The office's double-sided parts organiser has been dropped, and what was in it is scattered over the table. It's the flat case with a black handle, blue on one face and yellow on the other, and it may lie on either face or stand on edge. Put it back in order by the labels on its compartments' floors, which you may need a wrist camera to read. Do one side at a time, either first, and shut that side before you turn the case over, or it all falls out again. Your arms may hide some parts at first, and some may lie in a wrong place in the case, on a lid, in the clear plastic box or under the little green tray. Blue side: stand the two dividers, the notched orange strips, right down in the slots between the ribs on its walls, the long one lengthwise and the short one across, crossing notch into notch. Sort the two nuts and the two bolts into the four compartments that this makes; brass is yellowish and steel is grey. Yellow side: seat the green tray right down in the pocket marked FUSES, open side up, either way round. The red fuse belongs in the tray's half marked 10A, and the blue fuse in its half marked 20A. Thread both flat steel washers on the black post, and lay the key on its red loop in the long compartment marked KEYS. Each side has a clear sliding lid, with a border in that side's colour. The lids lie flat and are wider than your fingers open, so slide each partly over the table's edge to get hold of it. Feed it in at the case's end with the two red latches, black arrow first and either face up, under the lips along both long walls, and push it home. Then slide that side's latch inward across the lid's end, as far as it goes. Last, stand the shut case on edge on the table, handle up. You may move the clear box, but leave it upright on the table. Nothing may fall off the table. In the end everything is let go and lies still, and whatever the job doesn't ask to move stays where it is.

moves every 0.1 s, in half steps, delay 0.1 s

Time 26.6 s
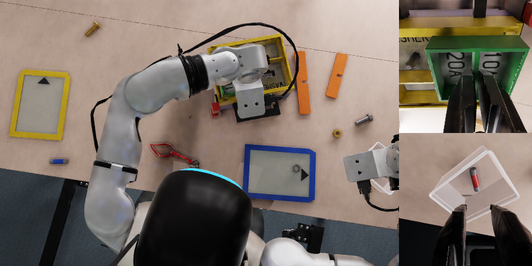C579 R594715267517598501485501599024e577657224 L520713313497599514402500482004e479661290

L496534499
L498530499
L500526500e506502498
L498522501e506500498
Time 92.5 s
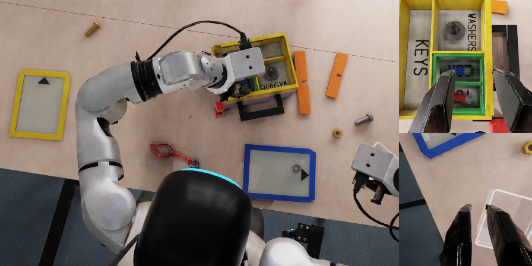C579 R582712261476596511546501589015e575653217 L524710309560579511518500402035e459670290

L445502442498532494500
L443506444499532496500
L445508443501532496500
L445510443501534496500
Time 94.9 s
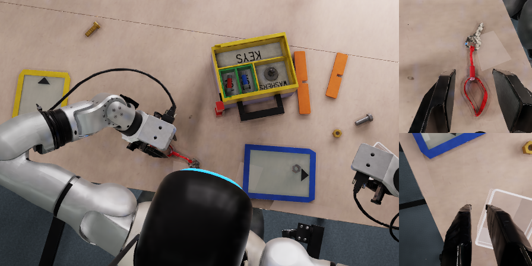C579 R582712261476596511546501589015e575653217 L486719278559575471456500410035e426662268

L496504493
L496504493
L496504495
L497502497
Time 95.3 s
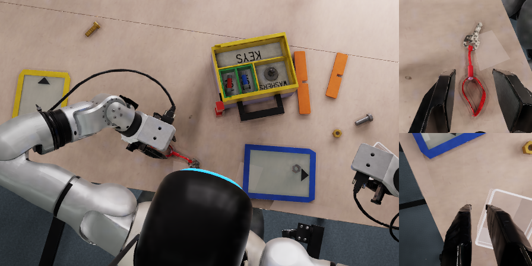C579 R582712261476596511546501589015e575653217 L486719277559575470456499410035e426662268

hold
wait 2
L506520500
L513538500500498500500
L513536500
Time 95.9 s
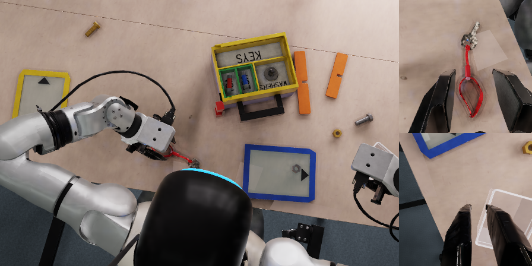C579 R582712261476596511546501589015e575653217 L486721277559575469456498410035e426663269

L507532502
L507530502
L511530501502498499500
L507522502
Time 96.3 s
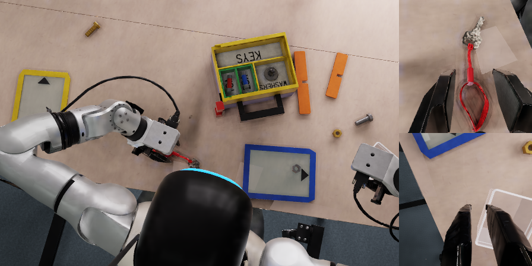C579 R582712261476596511546501589015e575653217 L488727276559575470457498410035e428667271

L504518501
L506516498
L508518498
L508518498
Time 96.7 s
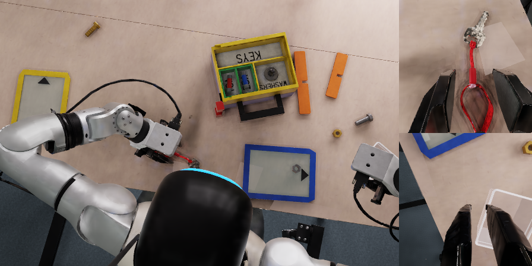C579 R582712261476596511546501589015e575653217 L488730276559575471458498409035e428670271

L506518498
L504512501
L504506501
L504502499
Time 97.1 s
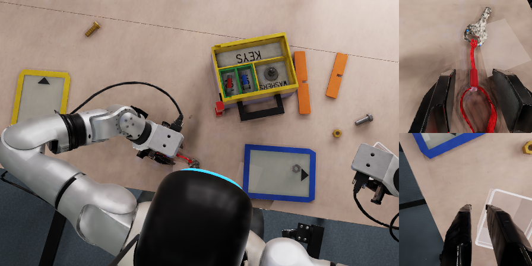C579 R582712261476596511546501589015e575653217 L489732276559575471458498409035e429672272

hold
hold
hold
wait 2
L502500499500500500465
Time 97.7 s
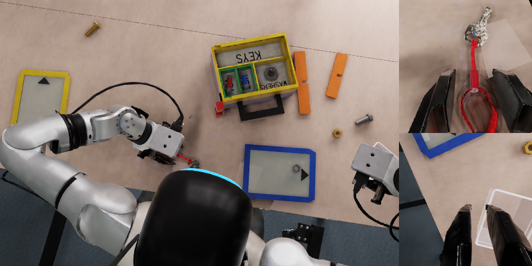C579 R582712261476596511546501589015e575653217 L489733276559575471458498409035e429672272

L500500500500500500465
L500500500500500500479
L501500502500500500494
L500500500500500500495
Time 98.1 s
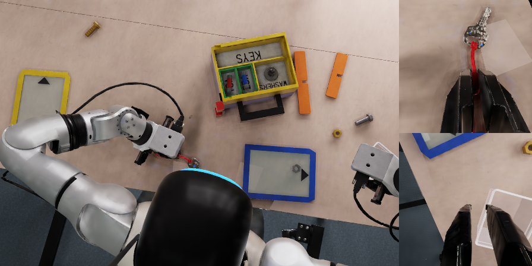C579 R582712261476596511546501589015e575653217 L489733276559575471458498409007e429672272

L501500502500500500495
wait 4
L502474508499498498495
L506446513499496498495
L516434531499492496495
L525438542500488494495
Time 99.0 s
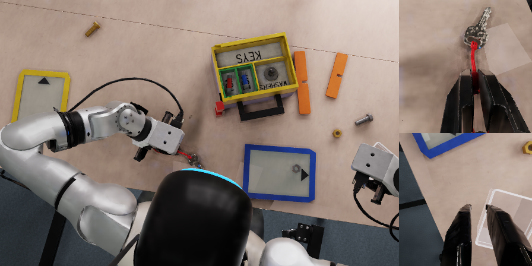C579 R582712261476596511546501589015e575653217 L490728278560575473459499409007e429670272

L531448553500486494495
L533452559500484494495
L534456563500484494495
L534458565500482494495
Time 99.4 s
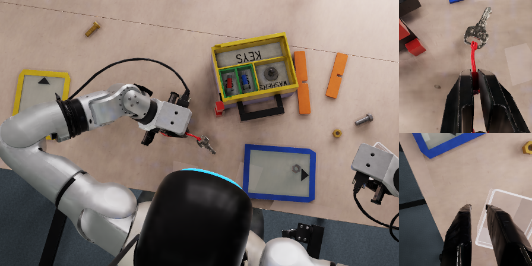C579 R582712261476596511546501589015e575653217 L495719287564574477465501406007e431668275

L537460566502482493495
L539460568502482493495
L542464569502482493495
L544468570504480493495
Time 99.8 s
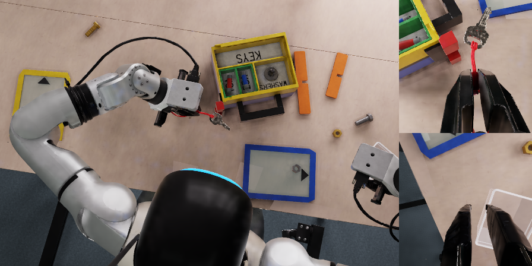C579 R582712261476596511546501589015e575653217 L501714297568572484474503404007e436669280

L546472570505478494495
L548474569505478494495
L549478573503476497495
L550480575501474498495
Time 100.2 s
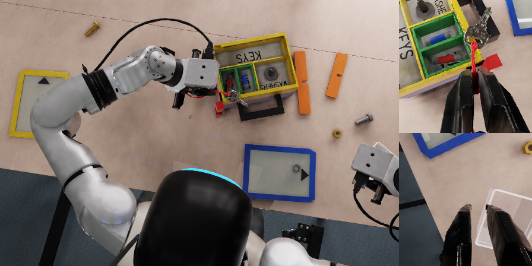C579 R582712261476596511546501589015e575653217 L510711307570571491484504401007e443670285

L550486575500472500495
L547492573499470502495
L544500568497468505495
L535504560498470507495
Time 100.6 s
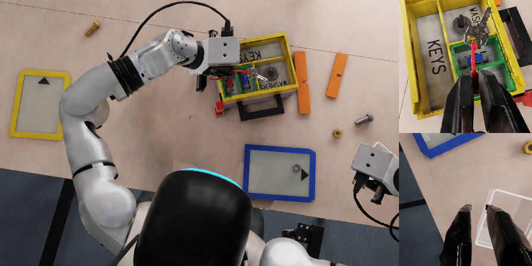C579 R582712261476596511546501589015e575653217 L520711318570572500498503400007e455671289

L526504551497474505495
L513498536499484502495
L511496530501486502495
L514494527501488504495
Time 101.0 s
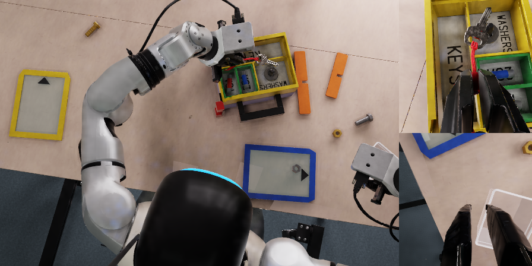C579 R582712261476596511546501589015e575653217 L524713325567574507511500401007e464672291

L518494526501490504495
L512494526501490504495
L509494524501490502495
L510492520501492502495
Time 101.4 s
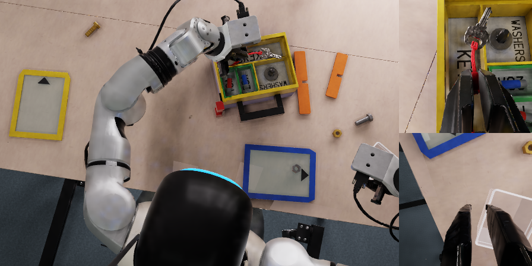C579 R582712261476596511546501589015e575653217 L526714328564576510517499401007e469671291

L512492519501492502495
L510492520502494501495
L507492515
L503488511
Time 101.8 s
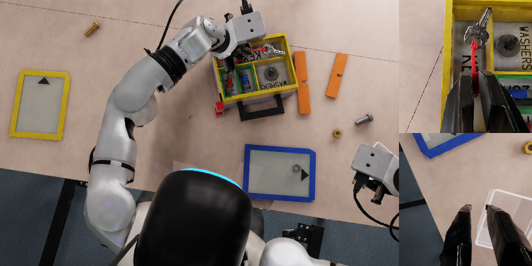C579 R582712261476596511546501589015e575653217 L528715330563577511521497402007e474671291

L502486508
L502488506
L504486505
L504486505
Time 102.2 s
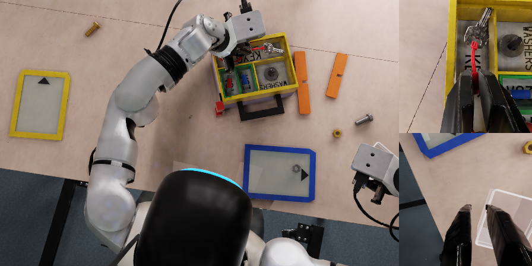C579 R582712261476596511546501589015e575653217 L528715330563577512522497402007e474671290

L502490506
L501494504
hold
hold
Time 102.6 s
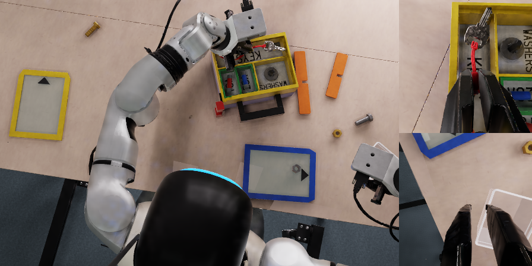C579 R582712261476596511546501589015e575653217 L528714331563577513521499402007e474670291

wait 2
L499504498504498499495
L498506499508498498495
L497506497506498498495
hold
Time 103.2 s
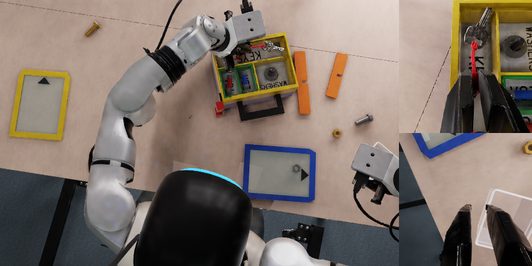C579 R582712261476596511546501589015e575653217 L528715331562577516521503402007e473671291

L501506498
L499514498
L499520498
L502520499
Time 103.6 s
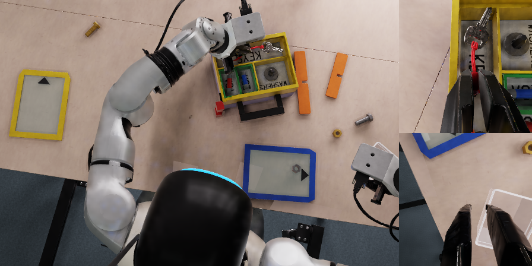C579 R582712261476596511546501589015e575653217 L527716331562576516521504402007e472672291

L502522499
L500522500
L499522498
L499520498
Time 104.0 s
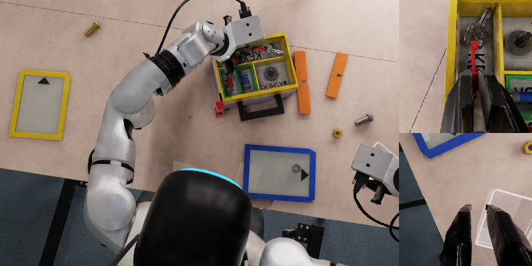C579 R582712261476596511546501589015e575653217 L528719331563576516522502402007e473674290

L500520500
L498522501
L498518501
L498512499
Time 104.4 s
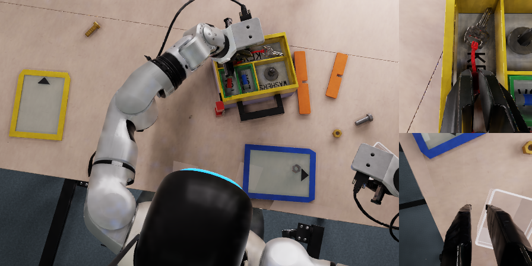C579 R582712261476596511546501589015e575653217 L529721331564575516521502402007e474675290

L496510499
L494510500
L494508500
L494508500
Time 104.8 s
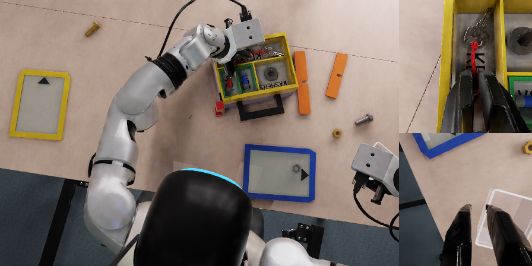C579 R582712261476596511546501589015e575653217 L529722331564575516521502402007e474675290

L496506499
hold
hold
hold
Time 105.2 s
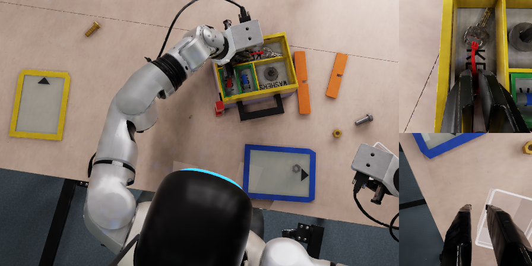C579 R582712261476596511546501589015e575653217 L528723331563576516522502402007e474675290

L500500500499500498514
L500500500499500498506
hold
hold
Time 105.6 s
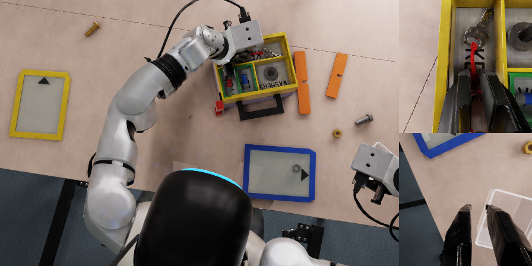C579 R582712261476596511546501589015e575653217 L528723330563576516522502402009e474675290

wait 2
L499470502
L499442502
L483428499498492501500
L470432492494488500500
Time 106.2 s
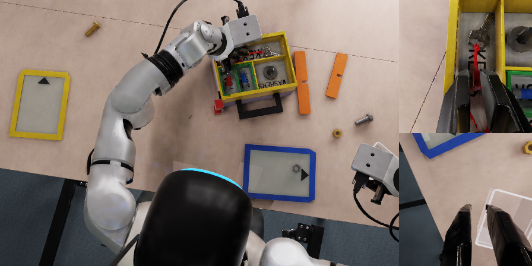C579 R582712261476596511546501589015e575653217 L526717332563576518523503403010e471673290

L450462486487482500500
L441482484487478498500
L435496484486474496500
L433500485486474496500
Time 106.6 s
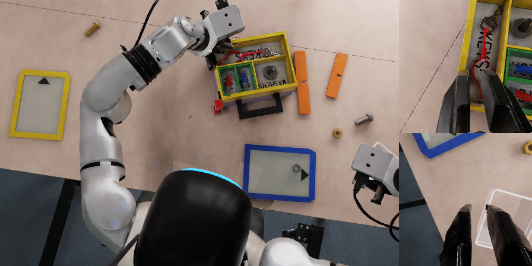C579 R582712261476596511546501589015e575653217 L515712332559578522537499407011e461670291

L433496487486474496500
L432496489489474497500
L432498489489474499500
L432498489491476498500
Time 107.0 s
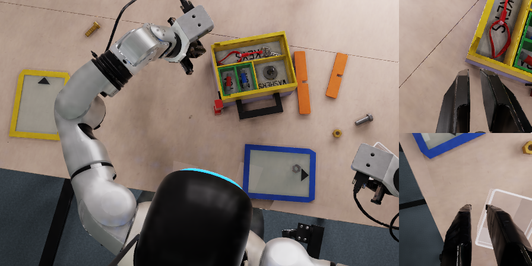C579 R582712261476596511546501589015e575653217 L501714330554580527553493415011e450671288

L433500491491476498500
L431500492492474500500
L431502494492474502500
L429502494494474502500
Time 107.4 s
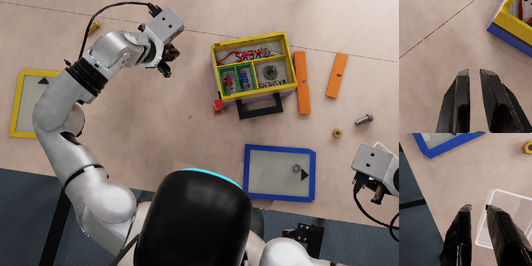C579 R582712261476596511546501589015e575653217 L487715329547583531566490426011e441671284

L429504494495476504500
L427506495497476503500
L428506497497474505500
L426506497497474505500
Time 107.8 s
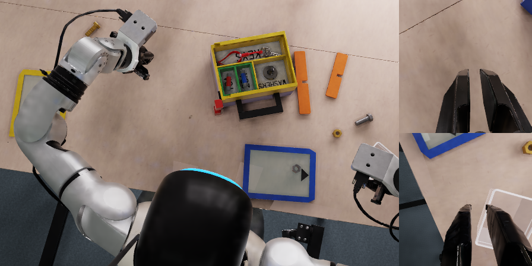C579 R582712261476596511546501589015e575653217 L472717328537586535578492438011e435670279

L429504499497474505500
L425506500497474505500
L425508500499474502500
L421508501499474502500
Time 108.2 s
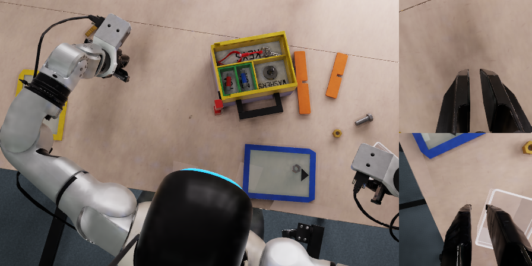C579 R582712261476596511546501589015e575653217 L459719327527588538587495450011e431668275

L421506501501474502500
L421504503501476502500
L420504503501476502500
L418504504501476502500
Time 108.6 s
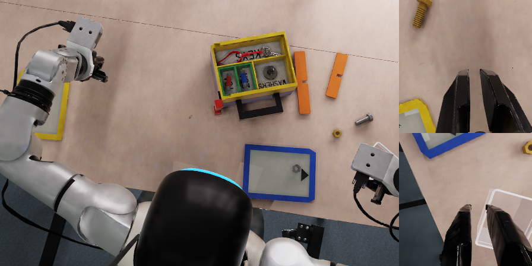C579 R582712261476596511546501589015e575653217 L445721327519589541593497464011e428666271

L410508500501476502500
L408508499501476504500
L437504500501484502500
L441504499501486504500
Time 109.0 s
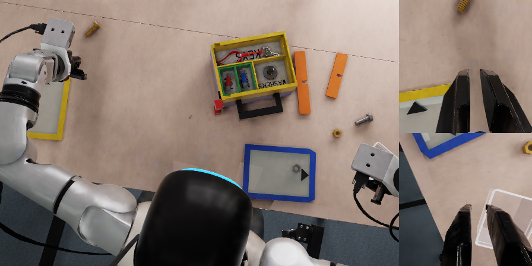C579 R582712261476596511546501589015e575653217 L432722327513589544597497476011e427665269

L441506497501486502500
L439506498501484502500
L455504497499488504500
L465506494499492502500
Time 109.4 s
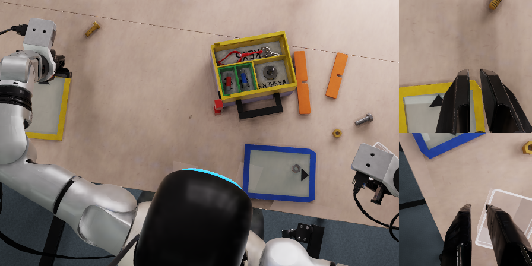C579 R582712261476596511546501589015e575653217 L424722328509589545599498484011e427665269

L470506497498494501500
L466506498499492502500
L469506495499492502500
L473506494499494502500
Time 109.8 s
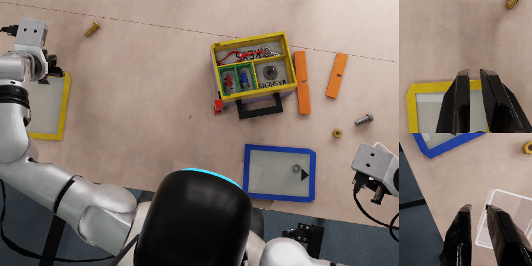C579 R582712261476596511546501589015e575653217 L419722328507588546599499487011e427666270

L475506493498494501500
L470506492499494502500
L473506494499494502500
L482506495
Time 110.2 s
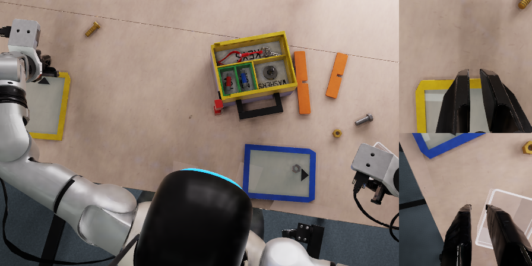C579 R582712261476596511546501589015e575653217 L416723328506588547599499490011e427666270

L486506494
L492504494
L492504494
L493506492
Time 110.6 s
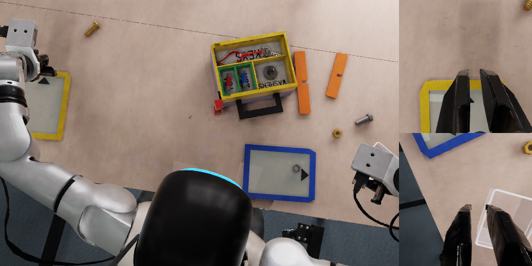C579 R582712261476596511546501589015e575653217 L415723328505588547600499491011e427667270

L493506492
L494504494
hold
hold
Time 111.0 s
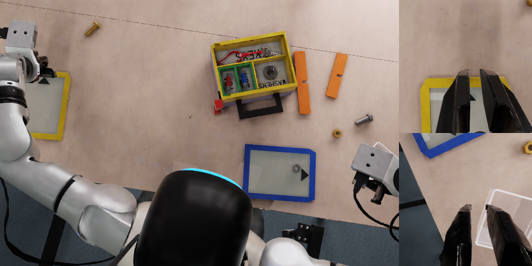C579 R582712261476596511546501589015e575653217 L415723328504589546600500491011e427667270

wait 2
L496516507500500500540
L494534516500498500540
L493546519500498500540
L489546514499498502524
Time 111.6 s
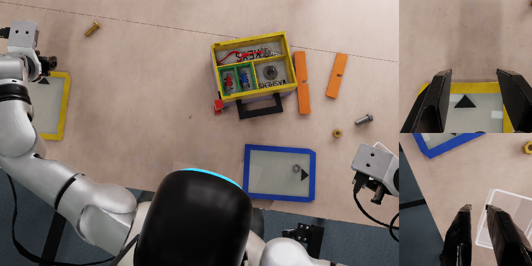C579 R582712261476596511546501589015e575653217 L415727329505588546600498492049e429670272

L486536502499500504512
L488528495
L493520492
L502524493
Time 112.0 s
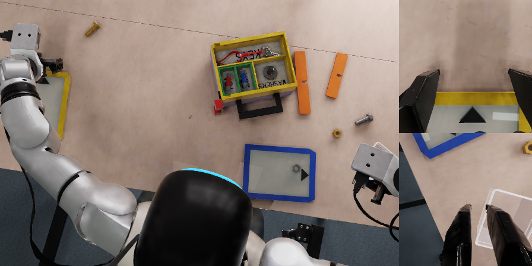C579 R582712261476596511546501589015e575653217 L413732330504589546600500492066e433674276

L506516498
L505514496
L507514483493502498500
L508514472489502499500
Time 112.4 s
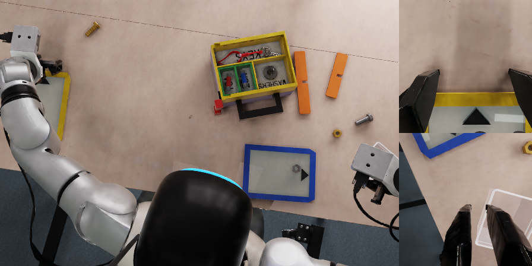C579 R582712261476596511546501589015e575653217 L412733330504588548600501492066e432675275

L507514462487502500500
L507514460487502500500
L509514460487504498500
L511514459485504498500
